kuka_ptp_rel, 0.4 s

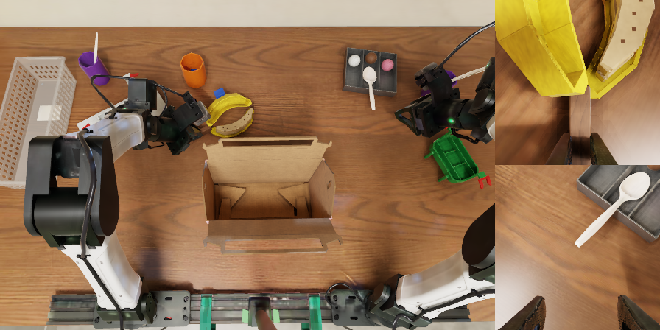R joints -22 105 79 -42 -32 -48, 418 -334 133, 49 37 -79, 54 -84 -6, 46. L joints -1 117 67 -18 35 53, 415 156 17, 28 -57 -77, -87 -49 4, 12. Camera 61 33 788, 33 -1 -94, 0 -100 1

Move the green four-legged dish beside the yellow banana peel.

R: PTP_REL {A1 -6.37, A2 0.87, A3 1.82, A4 -3.41, A5 0.32, A6 -2.81}
R: GRIP(49.5)
L: PTP_REL {A1 1.06, A2 -0.17, A3 -1.42, A4 1.21, A5 0.22, A6 0.27}
L: GRIP(0.0)
